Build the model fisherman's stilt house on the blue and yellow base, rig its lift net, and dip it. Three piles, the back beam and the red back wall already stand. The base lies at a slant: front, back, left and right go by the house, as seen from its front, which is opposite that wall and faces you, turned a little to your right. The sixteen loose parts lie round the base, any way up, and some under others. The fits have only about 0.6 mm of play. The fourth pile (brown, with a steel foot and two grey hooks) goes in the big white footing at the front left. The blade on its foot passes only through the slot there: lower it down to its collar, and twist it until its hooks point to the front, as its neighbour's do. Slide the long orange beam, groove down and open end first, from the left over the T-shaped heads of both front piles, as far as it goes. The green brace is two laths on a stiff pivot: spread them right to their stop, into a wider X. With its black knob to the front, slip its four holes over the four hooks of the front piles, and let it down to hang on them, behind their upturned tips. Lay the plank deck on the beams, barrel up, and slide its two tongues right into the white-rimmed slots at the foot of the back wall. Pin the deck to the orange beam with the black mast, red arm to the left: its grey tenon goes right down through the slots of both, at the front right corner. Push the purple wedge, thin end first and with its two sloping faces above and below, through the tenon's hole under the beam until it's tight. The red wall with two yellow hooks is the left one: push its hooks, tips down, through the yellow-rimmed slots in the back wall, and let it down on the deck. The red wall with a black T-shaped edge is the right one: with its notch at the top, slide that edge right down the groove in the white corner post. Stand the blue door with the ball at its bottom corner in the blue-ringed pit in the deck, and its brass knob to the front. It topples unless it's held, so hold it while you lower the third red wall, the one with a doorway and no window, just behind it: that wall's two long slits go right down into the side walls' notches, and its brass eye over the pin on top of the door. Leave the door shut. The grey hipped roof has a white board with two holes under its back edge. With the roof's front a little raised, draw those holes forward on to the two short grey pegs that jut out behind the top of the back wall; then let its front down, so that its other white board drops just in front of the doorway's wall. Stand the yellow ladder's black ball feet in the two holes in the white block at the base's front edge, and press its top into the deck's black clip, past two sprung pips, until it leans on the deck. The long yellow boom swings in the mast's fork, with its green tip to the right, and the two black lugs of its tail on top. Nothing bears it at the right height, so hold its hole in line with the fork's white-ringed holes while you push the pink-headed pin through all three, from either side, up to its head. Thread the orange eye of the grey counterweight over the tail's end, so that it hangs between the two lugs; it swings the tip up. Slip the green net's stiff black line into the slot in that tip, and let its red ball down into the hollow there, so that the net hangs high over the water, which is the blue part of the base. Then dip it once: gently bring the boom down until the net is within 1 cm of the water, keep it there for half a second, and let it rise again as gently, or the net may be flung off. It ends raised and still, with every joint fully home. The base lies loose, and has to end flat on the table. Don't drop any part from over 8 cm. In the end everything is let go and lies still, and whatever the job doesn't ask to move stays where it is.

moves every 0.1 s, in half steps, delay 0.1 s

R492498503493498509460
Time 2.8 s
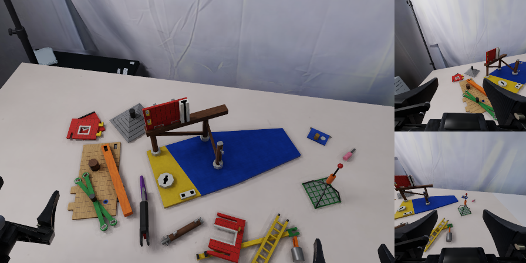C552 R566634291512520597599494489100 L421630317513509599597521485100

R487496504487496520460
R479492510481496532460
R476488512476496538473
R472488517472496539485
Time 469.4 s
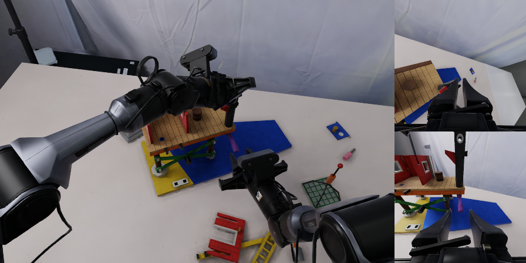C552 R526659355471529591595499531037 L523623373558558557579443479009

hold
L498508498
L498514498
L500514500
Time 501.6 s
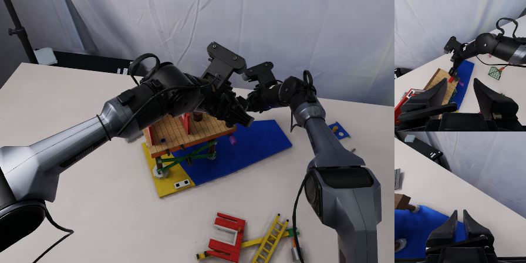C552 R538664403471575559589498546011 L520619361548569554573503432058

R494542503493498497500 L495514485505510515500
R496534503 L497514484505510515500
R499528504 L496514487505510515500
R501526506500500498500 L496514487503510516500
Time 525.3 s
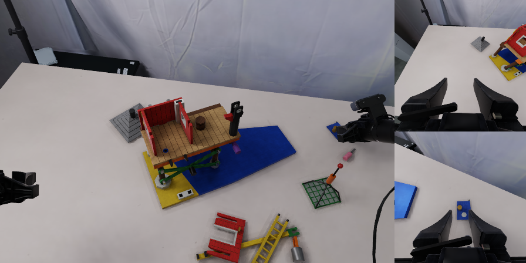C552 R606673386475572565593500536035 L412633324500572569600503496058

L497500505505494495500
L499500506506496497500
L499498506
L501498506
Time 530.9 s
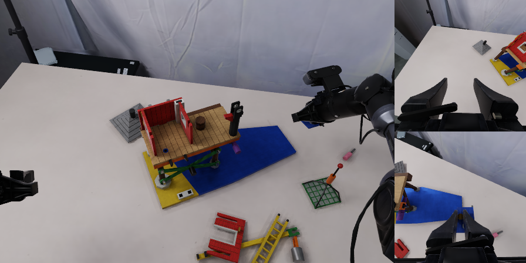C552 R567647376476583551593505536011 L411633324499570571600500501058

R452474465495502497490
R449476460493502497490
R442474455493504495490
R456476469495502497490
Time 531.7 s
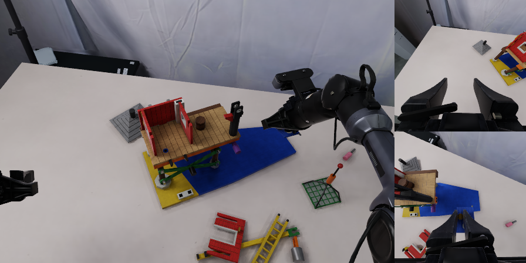C552 R548641363479587545594505534011 L411633324499570571600500501058

R457484461497504494490
R454486455497504494490
R447484448497506492490
R459486462497504494490
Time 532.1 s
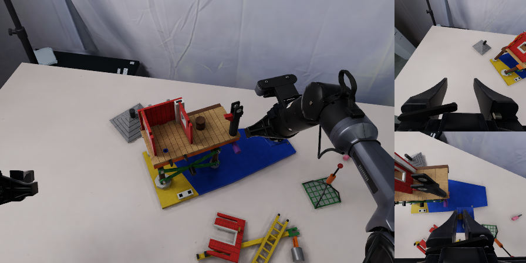C552 R539639355482589542594504532011 L411633324499570571600500501058

R459488462499504494490
R454490457499504494490
R445490448499506492490
R458490464501504494490
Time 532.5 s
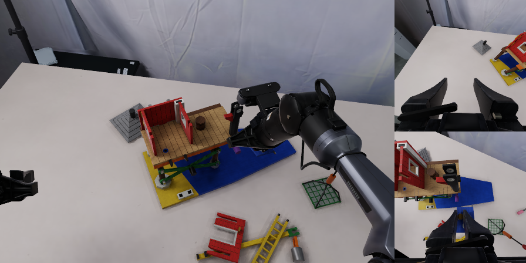C552 R530638348485590541595502531011 L411633324499570571600500501058

R458492464503506493490
R453494461503506493490
R442494455505508493490
R458492468505506495490
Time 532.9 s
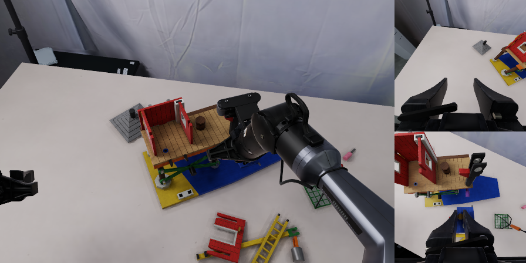C552 R522638342489591541596499529011 L411633324499570571600500501058

R457496473507506495490
R449500474509506492490
R436502468509508492490
R452498480507506495490
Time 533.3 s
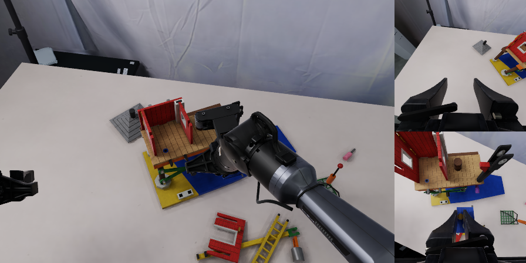C552 R513639335492590543596496527011 L411633324499570571600500501058

R451504486510508496490
R441510489512508496490
R427512488514508498490
R442506493512506498490
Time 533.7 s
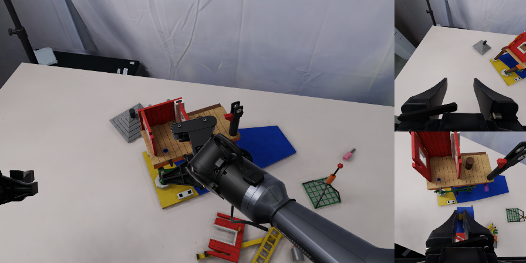C552 R502640330496588548597492523011 L411633324499570571600500501058

R441506500512506502490
R434510503514506502490
R423516501517506503490
R438510502512504502490
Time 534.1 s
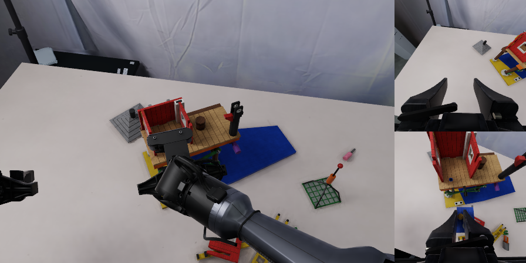C552 R491643328497585552598491519011 L411633324499570571600500501058

R438512506513504504490
R430518508515504504490
R422526507517506505490
R440518506513504504490
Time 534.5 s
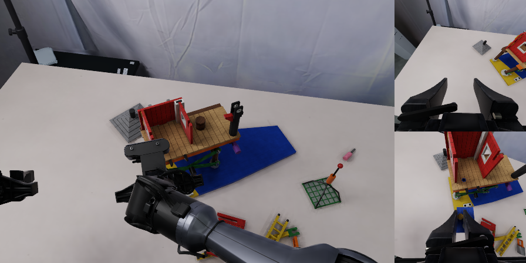C552 R481647327498582557598491517011 L411633324499570571600500501058

R440522508513504506490
R437528510513504506490
R427538510515506508490
R443528510513502504490
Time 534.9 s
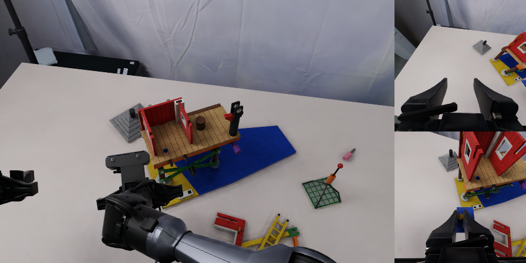C552 R472652326498579561599492514011 L411633324499570571600500501058

R445534509513502506490
R443540511513502506490
R438550514513504508490
R453536512511504506490
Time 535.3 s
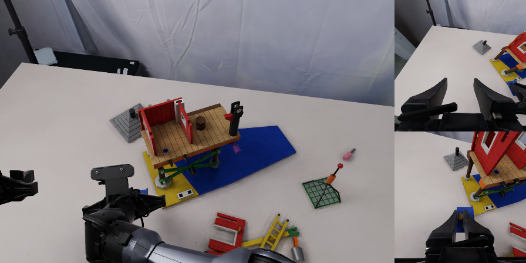C552 R462661327497575566599494511011 L411633324499570571600500501058

R457538511511502506490
R460538513511502506490
R460540515509502507490
R471526511509502503490
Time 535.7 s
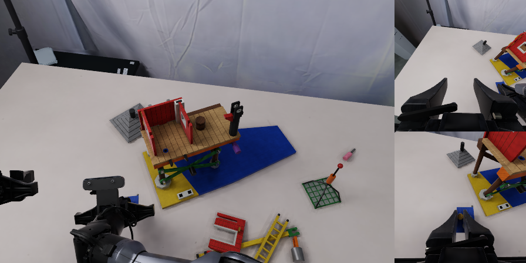C552 R456670327496573568600496509011 L411633324499570571600500501058

R481522509507500503490
R487518508506500501490
R491518510
R491514510
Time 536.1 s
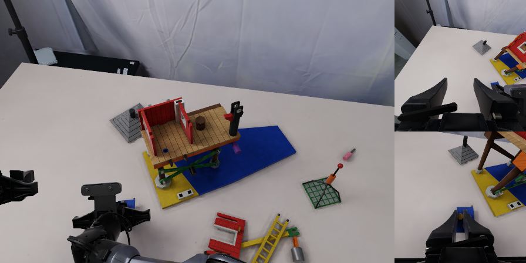C552 R454675327496572569600497508011 L411633324499570571600500501058

R491510508
R491508508
R491510508
R493512507
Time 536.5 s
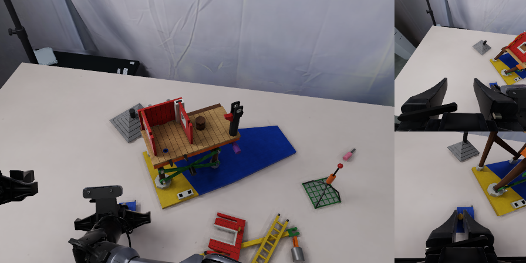C552 R453678327496572570600497508012 L411633324499570571600500501058

R493512507
R495508507
R495504507
R497500507
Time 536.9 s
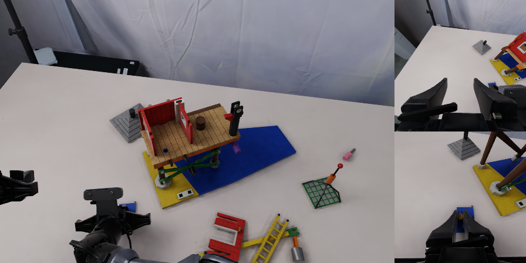C552 R453680327496572570600498508012 L411633324499570571600500501058

R497498507
R497498507
R497498507
R497498505
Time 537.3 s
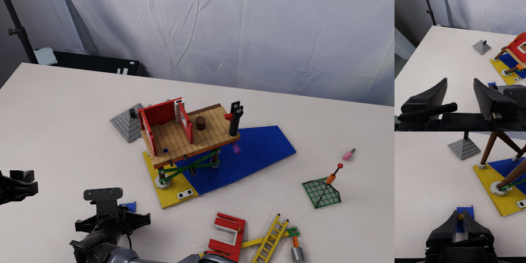C552 R453680327496571570600498509012 L411633324499570571600500501058

R497498505
hold
hold
hold
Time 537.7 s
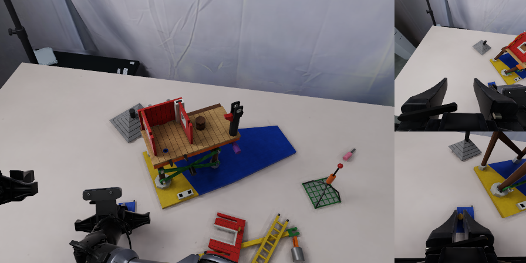C552 R452680328495571571600497509012 L411633324499570571600500501058

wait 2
R502500500500500500540
R500498500500500500540
R500498500500500500540
R498500500500500500540
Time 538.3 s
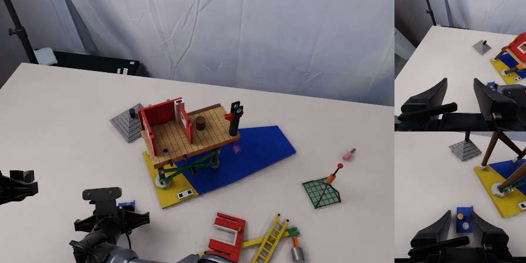C552 R452680328495570571600497509046 L411633324499570571600500501058

R503480479500502500532
R505460459498502500517
R528452463494508499505
R546452472489510498500
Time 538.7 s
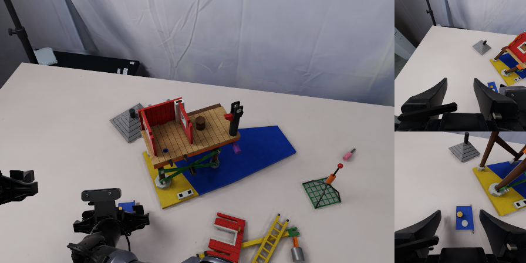C552 R453678327496570571600497509084 L411633324499570571600500501058

R571466490483516493500
R590478505476520490500
R595486513474522490500
R599490510472520492500
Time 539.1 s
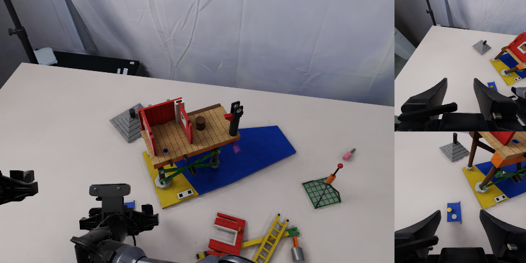C552 R460672323501575566600496503085 L411633324499570571600500501058

R598492504470520493500
R593494501470518493500
R594496494469518495500
R595498488467518497500
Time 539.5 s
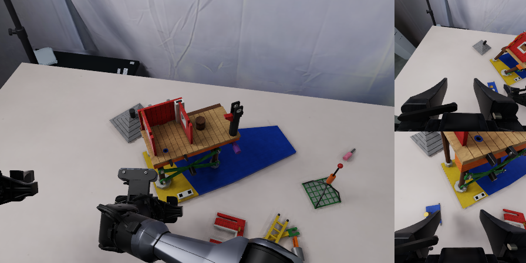C552 R477670326512584552599491492085 L411633324499570571600500501058

R587498486467516499500
R584498480465514500500
R587496473464514502500
R572498472468512503500
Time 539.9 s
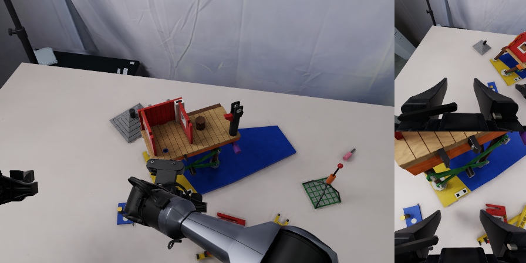C552 R491670324517592536598487485085 L411633324499570571600500501058

R571498466464512506500
R572496458461512511500
R557496464469510509500
R554494457467510511500
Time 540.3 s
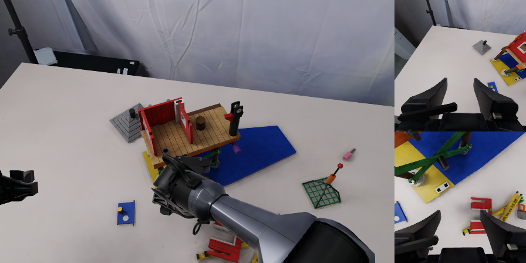C552 R502669320516597517597487480085 L411633324499570571600500501058

R554494448462512516500
R556492436457512523500
R550492435458512525500
R530492448471508519500
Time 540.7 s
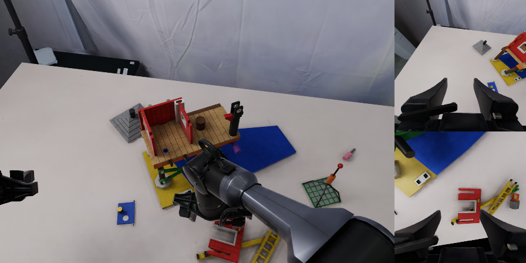C552 R512668313509600497597491476085 L411633324499570571600500501058

R519494454475506520500
R515496455477506520500
R513498457479506520500
R507506466486506514500
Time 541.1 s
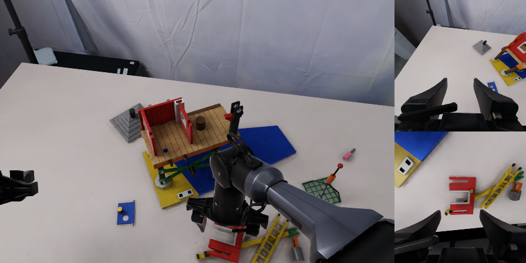C552 R516668306499599483596497473085 L411633324499570571600500501058

R500510478491504510500
R497514484495502507500
R494516491497502507500
R494518491499504506500
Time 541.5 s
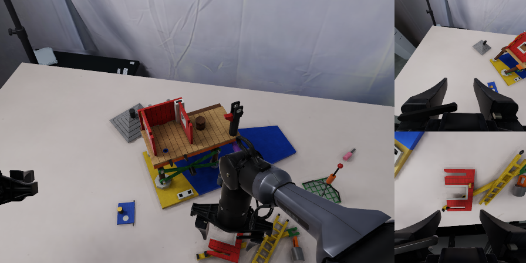C552 R516669302495597478596499473085 L411633324499570571600500501058

R496520490499504504500
R496520490497504505500
R497514492
R497510492
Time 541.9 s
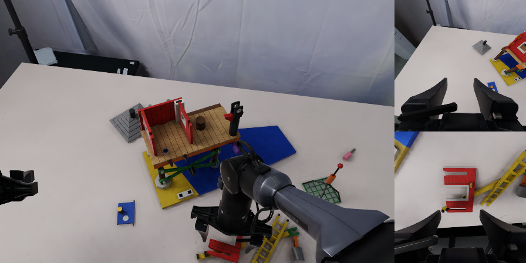C552 R516671302494597479596500472085 L411633324499570571600500501058

R497508494
R499508494
R499508496
R499508496
R497506496
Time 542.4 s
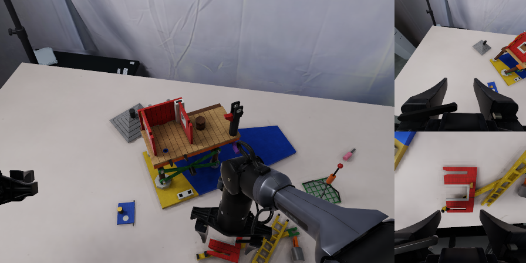C552 R516672301493597478596501472085 L411633324499570571600500501058

R500504498
hold
hold
hold
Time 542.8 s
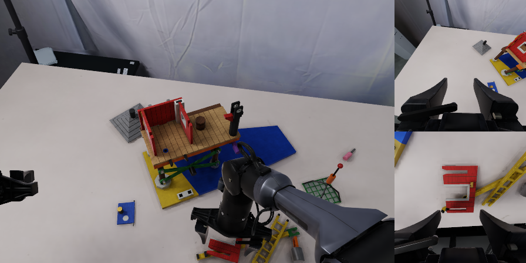C552 R516672301492597477596501471085 L411633324499570571600500501058

hold
R497512496
R497522492502498500500
R497520492
R495520493
R493520493502498500500
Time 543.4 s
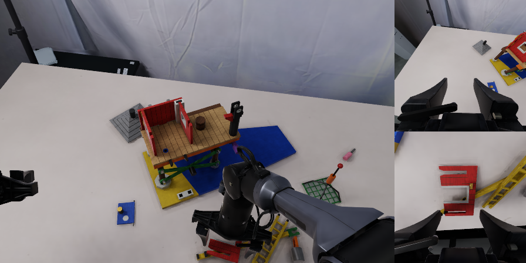C552 R516675301492597478596501471085 L411633324499570571600500501058

R493522493
R495514495
R495512495
R495514495
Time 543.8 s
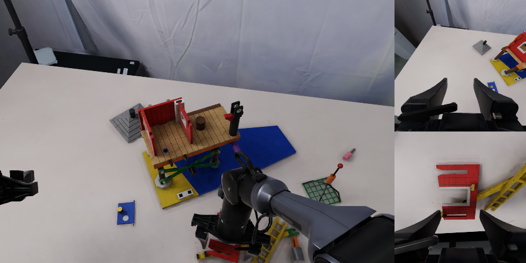C552 R516678300492597478596501470085 L411633324499570571600500501058

R493516493
R493518493
R493512495
R495506495
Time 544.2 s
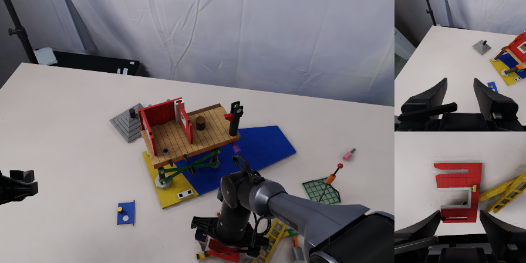C552 R516680299492597478596501470085 L411633324499570571600500501058

R495502497
R495500497
R495500497
R495500497
hold
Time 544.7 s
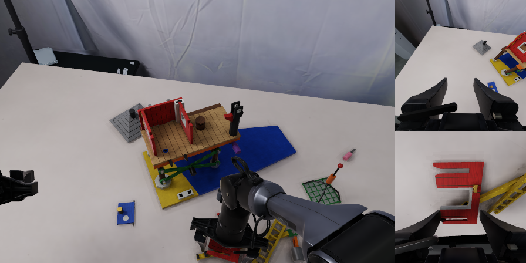C552 R516681299492597478596501471085 L411633324499570571600500501058

hold
hold
hold
R500500500502500500460
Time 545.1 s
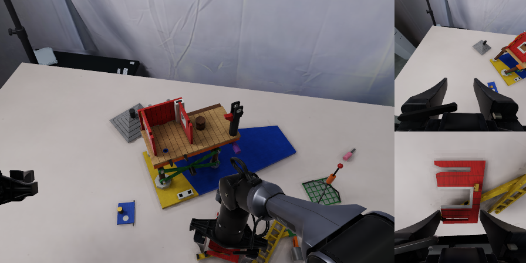C552 R515681299492597478596501471085 L411633324499570571600500501058

R500500500502500500460
R500500500500500500460
R502500500500500500460
R502500500500500500460
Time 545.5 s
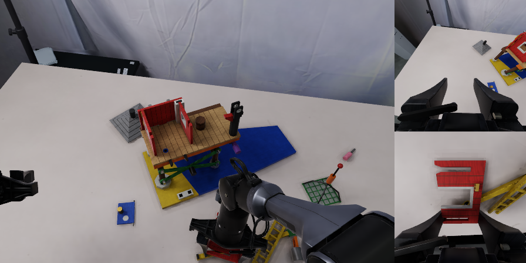C552 R515681299492597479596501471071 L411633324499570571600500501058

R502500500500500500460
hold
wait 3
R502470502 L514500502496500490466
R505442503 L531500505494498479466
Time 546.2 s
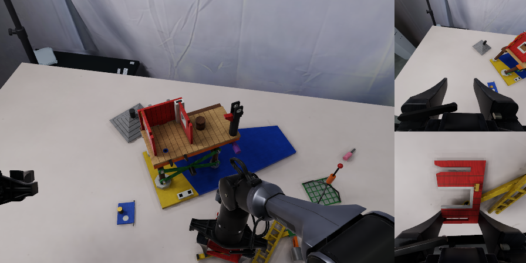C552 R515681299492597479596501472071 L411633324499570571600500501051

R507430505506492499490 L546498507492496467480
R508430511512484498490 L554494507489492459500
R513446518519472495490 L556496509484490454500
R518460521523464492490 L556498507482490454500
